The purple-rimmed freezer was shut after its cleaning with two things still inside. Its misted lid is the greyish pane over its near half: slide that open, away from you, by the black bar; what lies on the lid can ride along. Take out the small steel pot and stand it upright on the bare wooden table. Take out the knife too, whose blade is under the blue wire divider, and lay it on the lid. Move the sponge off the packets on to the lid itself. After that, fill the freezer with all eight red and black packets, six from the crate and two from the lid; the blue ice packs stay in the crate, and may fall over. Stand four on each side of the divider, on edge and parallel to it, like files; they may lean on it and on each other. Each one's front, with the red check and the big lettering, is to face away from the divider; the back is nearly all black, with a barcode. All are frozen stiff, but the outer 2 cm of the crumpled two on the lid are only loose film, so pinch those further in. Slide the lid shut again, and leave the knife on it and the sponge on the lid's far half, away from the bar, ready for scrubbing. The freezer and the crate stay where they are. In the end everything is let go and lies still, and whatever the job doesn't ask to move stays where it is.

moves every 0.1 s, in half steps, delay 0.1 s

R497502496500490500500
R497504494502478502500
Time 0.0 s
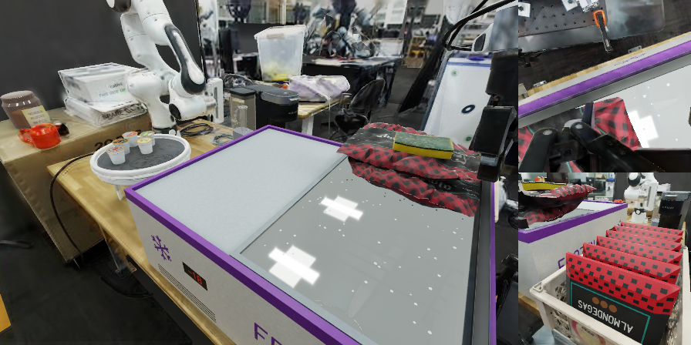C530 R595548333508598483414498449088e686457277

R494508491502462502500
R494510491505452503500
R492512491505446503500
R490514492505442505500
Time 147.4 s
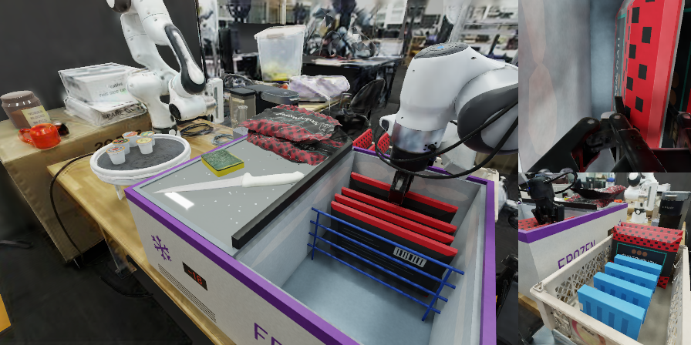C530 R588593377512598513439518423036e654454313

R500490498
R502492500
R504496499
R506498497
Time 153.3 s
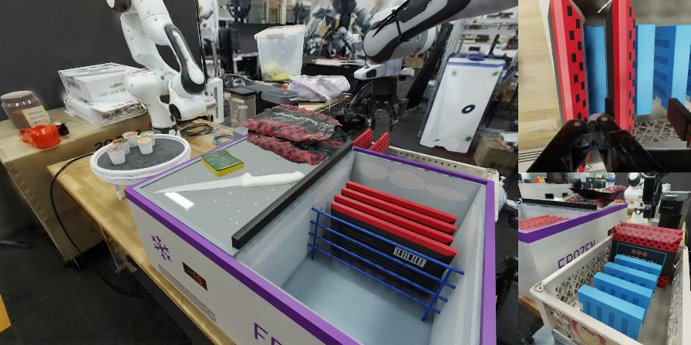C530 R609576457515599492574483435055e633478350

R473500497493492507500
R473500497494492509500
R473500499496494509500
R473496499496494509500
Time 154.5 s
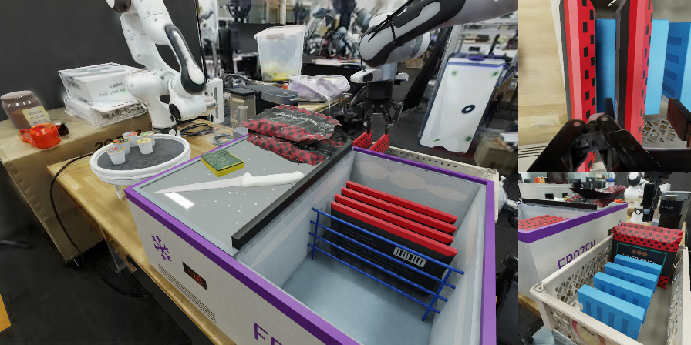C530 R605578457512599491577485437055e633481352

R500496492
R501498494
R501500496
hold
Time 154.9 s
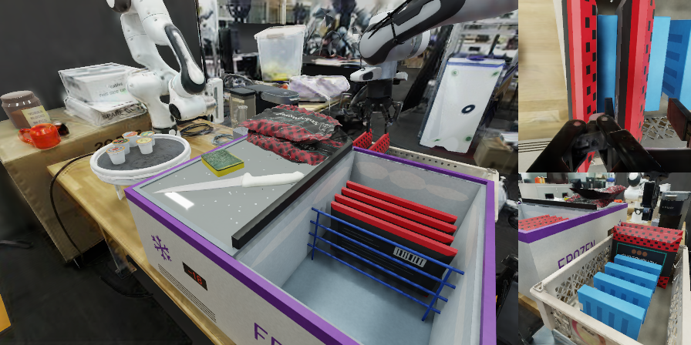C530 R605577457512599490577484438055e633481353

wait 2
R507524497500502500500
R513550494
R517572491
R515582495502504500500
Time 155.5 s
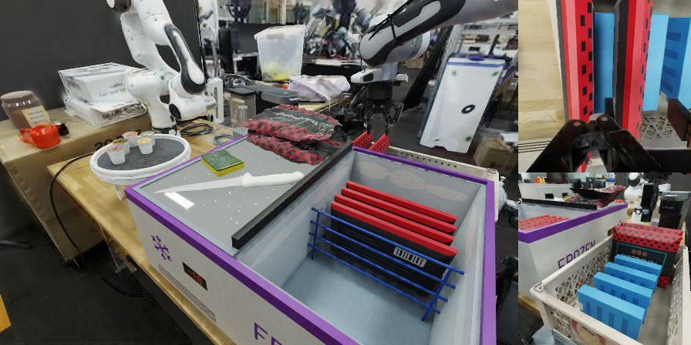C530 R606581455512599488577483438055e633481353

R512578498
R508566499
R506552501
R504542501
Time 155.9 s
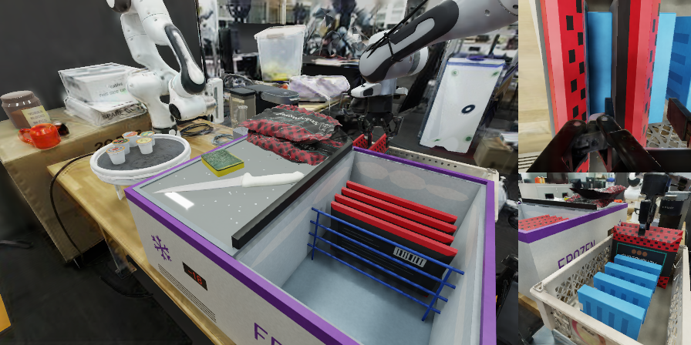C530 R608591454513598487576482437055e632483354

R505534503
R503532504
R503526504
R503526504
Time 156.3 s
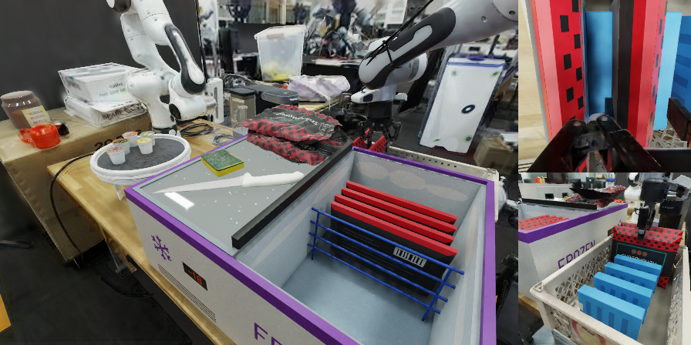C530 R608594454513598487576482437055e632484355

R503528504
R503530504
R503526504
R503520504
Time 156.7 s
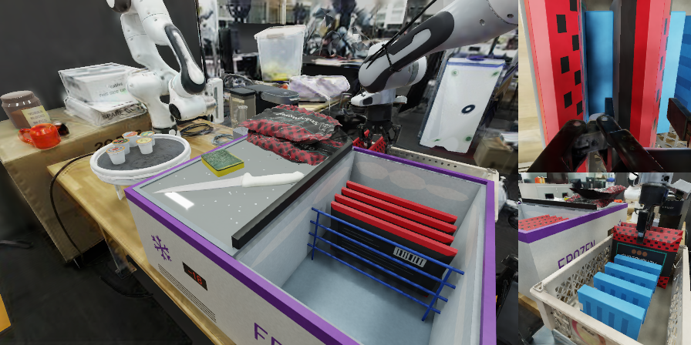C530 R609596453513598487576482437054e632484355

R501516506
R501514506
R501514506506500501460
R501514506506500501460
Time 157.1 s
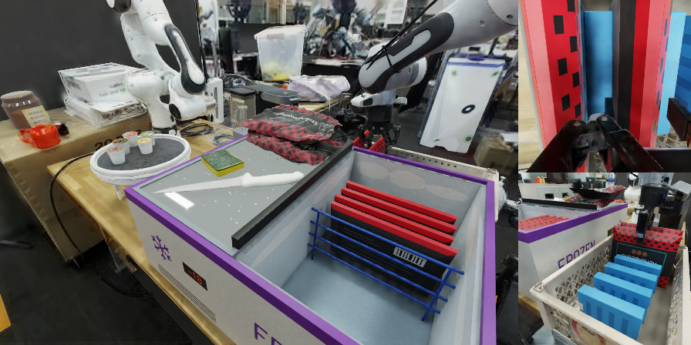C530 R609597454512598488576483437051e632484355

R501514504504500501460
R502508500502500500460
R502504498500500500464
R502504498500500500464
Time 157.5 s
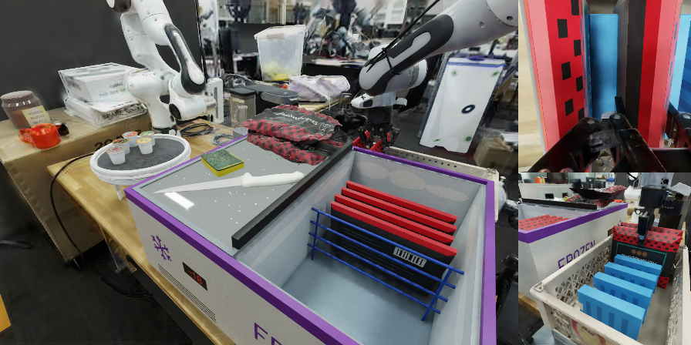C530 R609598454512599489576484437036e632484355

R502504498500500500464
R502504498
R502504498
R502504498
R502504498
R502504498
R502504498
R502504498
R502504498
R502504498
R502504498
R502504498
R502504498
R498476500
R494446503
R487400508
R482354513
R484356513
R486330513
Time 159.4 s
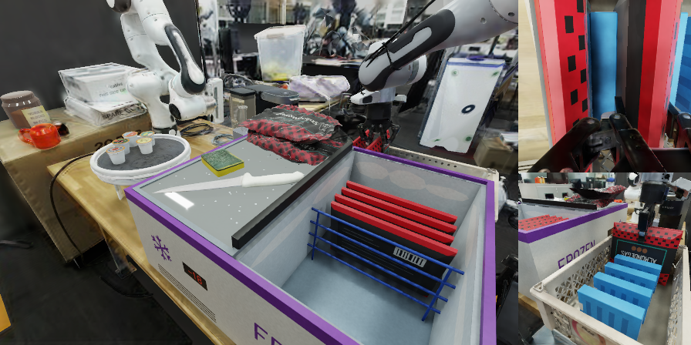C530 R607591455511599488576484437036e633483354

R488316514504504497490
R492346512504504497490
R497336496503516495490
R505330481503526495490
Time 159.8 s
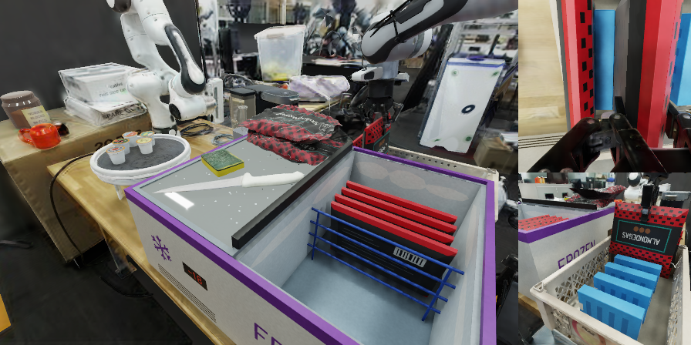C530 R605574455509599488576485437036e635479352

R510358480503522493490
R518346464503530493490
R523338451502536491490
R520364456500530492490
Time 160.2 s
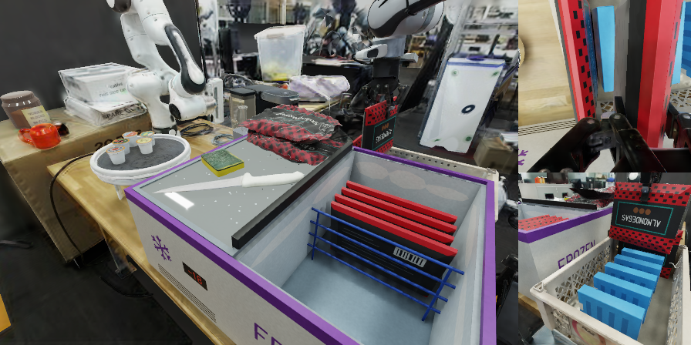C530 R604559452507599488568486428036e638474348

R520352445501534494490
R519342437501540494490
R519370448502534491490
R507364429502538491490
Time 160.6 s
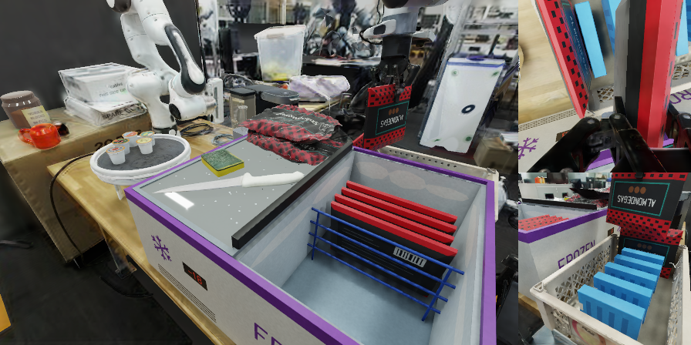C530 R605544446505599486556485418036e641469343

R496362415502542491490
R484374403501544494490
R477388398501542494490
R477402400501538494490
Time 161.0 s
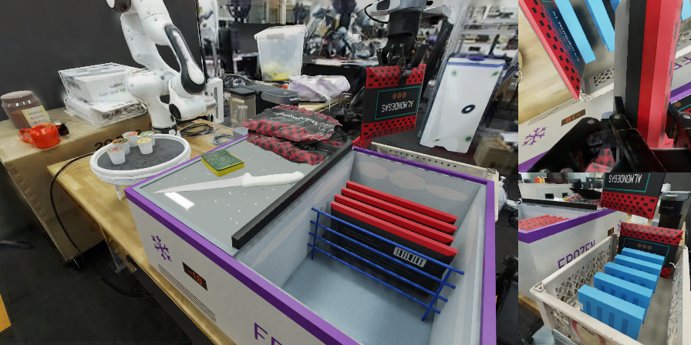C530 R600531436504599485540485410036e644464336

R492424422501530494490
R490436423503528493490
R487440419503530493490
R479440410503532493490
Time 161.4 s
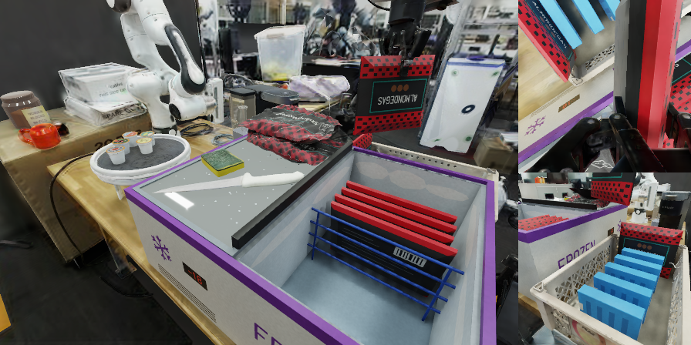C530 R594526426503599484528484405036e646460330

R484442426503526495490
R483446422504528497490
R485450419506530497490
R482454412506534497490
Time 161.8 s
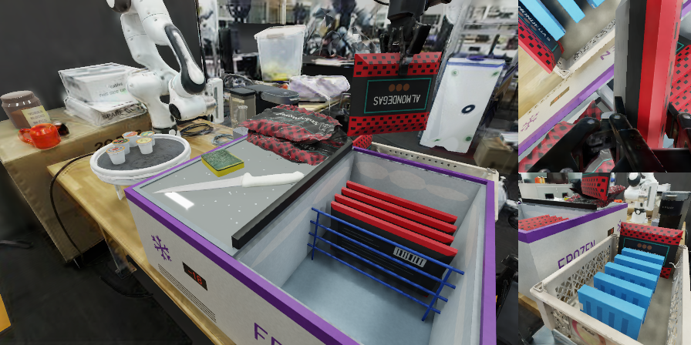C530 R589524415502599483517483403036e649457324

R488456427506526497490
R488460423506526497490
R487464421507530497490
R484468415507532497490
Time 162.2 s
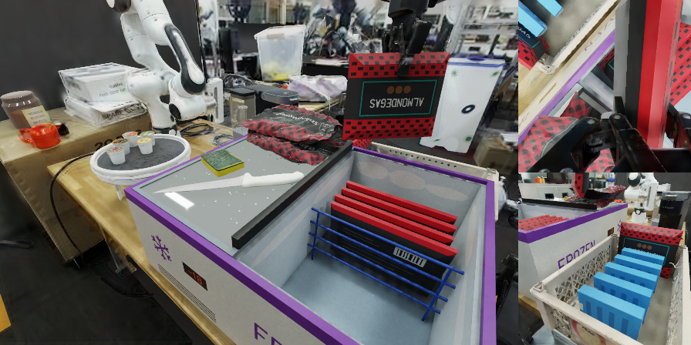C530 R583523404500598482505482402036e653455319

R491468430508526499490
R490468427508528499490
R488468425508530499490
R484470415506532499490
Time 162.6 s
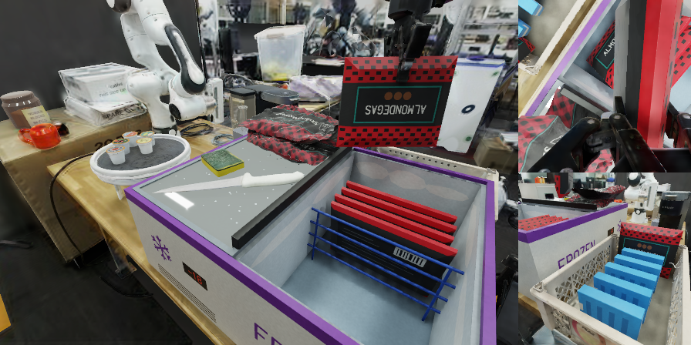C530 R578524393499598483494483402036e657453314

R491468432506526499490
R489468431506528499490
R486470427508530499490
R481470420508532500490
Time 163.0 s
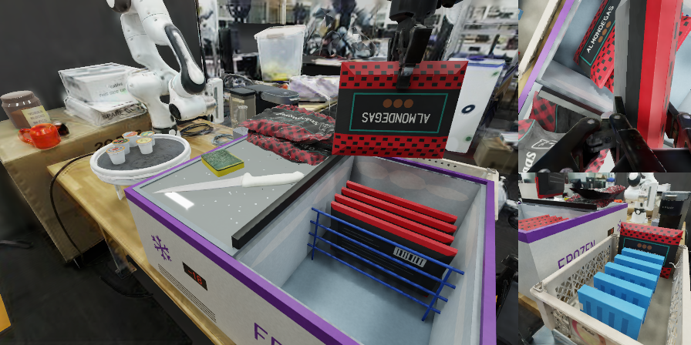C530 R574525382498599483482483403036e661452310

R488468433506526501490
R487468431506528501490
R485468430506530501490
R477470421506534501490
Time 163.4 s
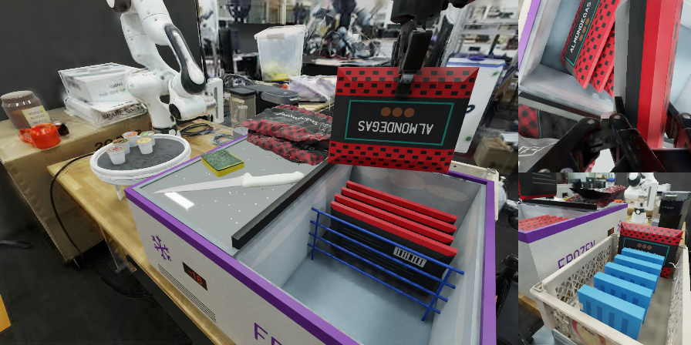C530 R570526372497599484472484405036e664452306

R484468434504526501490
R481468430505528503490
R479468429503530504490
R473468420503534504490
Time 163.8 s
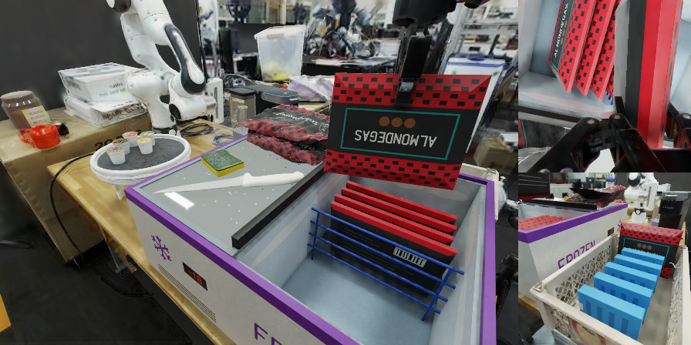C530 R565528361497599486461486409036e667451303

R480466435503528504490
R479472433503528504490
R477478431503530504490
R473484422503532504490
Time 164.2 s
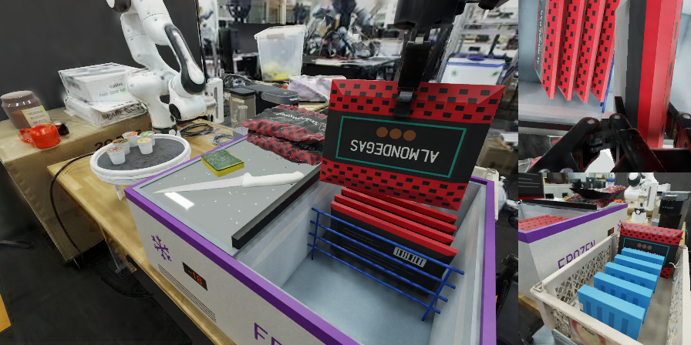C530 R561529350495599487451486414036e668451301

R480480437503526504490e521502472
R484498448503522504490e520502474
R489516461503520506490
R493522475503520506490
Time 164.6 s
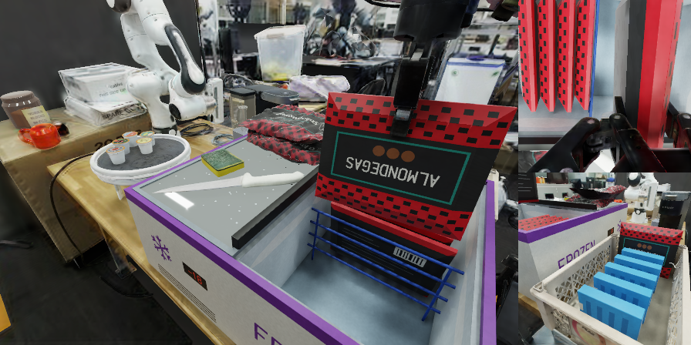C530 R556534340494599488444487419036e669451299

R499536486501516504490
R503544493501512504490
R502540502501510504490
R499546504501508504490
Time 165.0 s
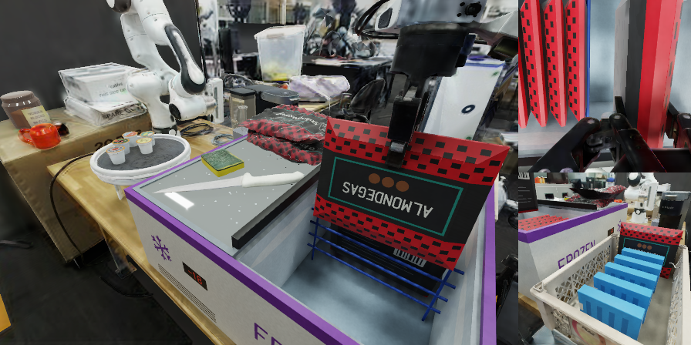C530 R557546338493599488441487421036e668451298

R495550505501508504490
R493544503501506504490
R493548503
R491552504
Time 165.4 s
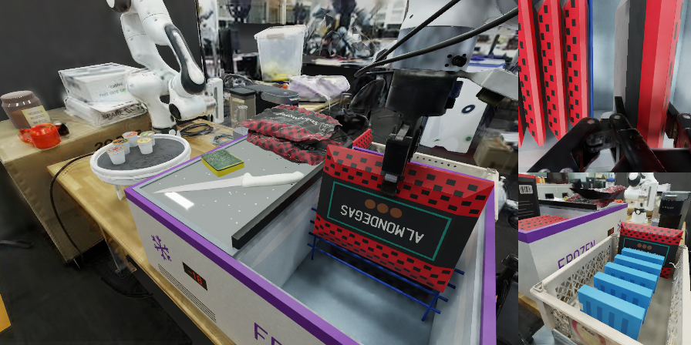C530 R558559338493599489439487422036e665451300

R489544504
R489548504
R487552505
R487546505
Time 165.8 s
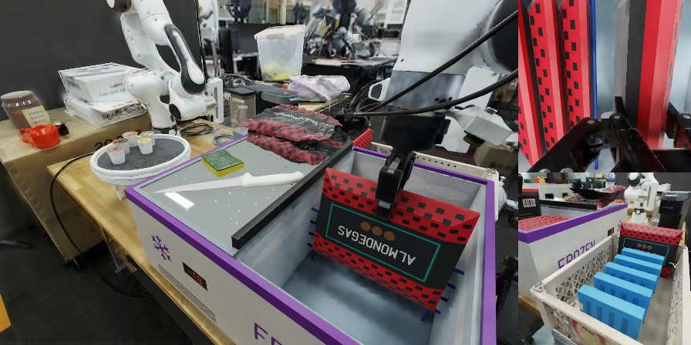C530 R558571338493599489438487423036e660452302

R486550503
R484546503
R482540503
R482524501
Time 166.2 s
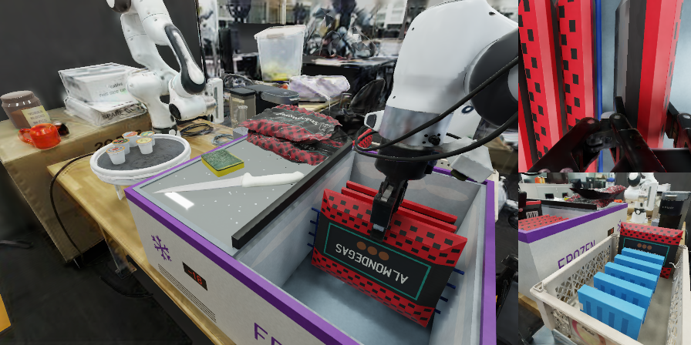C530 R559583338493599489438487423036e655453305

R480516502
R480506502
R480500502
R482496501
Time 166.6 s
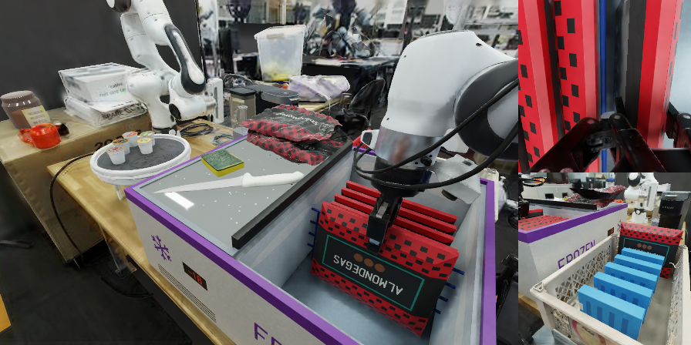C530 R559590338493599489438487423036e650454307

R482494501
R482486501
R484488501
R486492503
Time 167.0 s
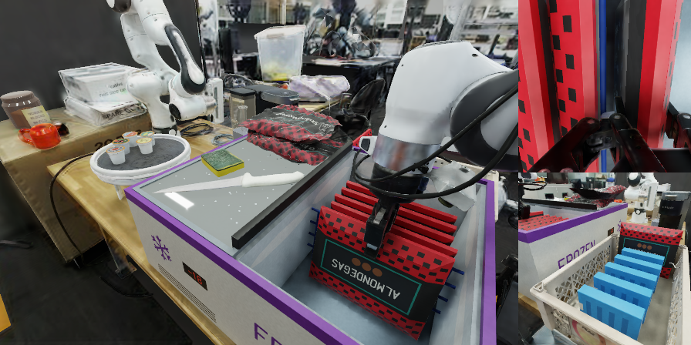C530 R558591338492599489438487423036e648454308

R486498503
R486498503
R486498503
R488498502
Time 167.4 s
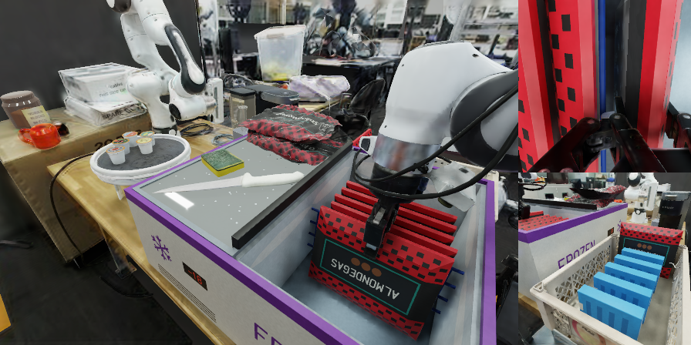C530 R558591338492599489438486423036e648454308

R488498502
R488498502
R490498502
R492498501
R493498503
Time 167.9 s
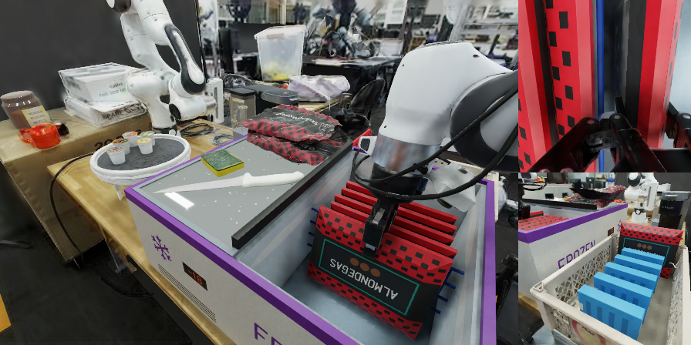C530 R557591338491599489438486423036e648454308

R493498503
R494498503
R496498503
R499498504
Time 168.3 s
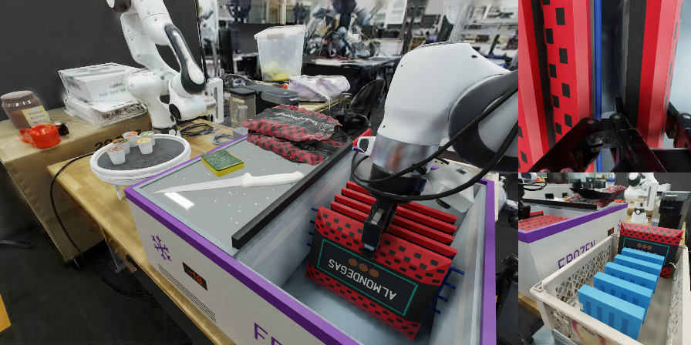C530 R557592338491599489438486422036e648454308

R499498504
R501498504
R501498504
R503498504
R503498504500500498514
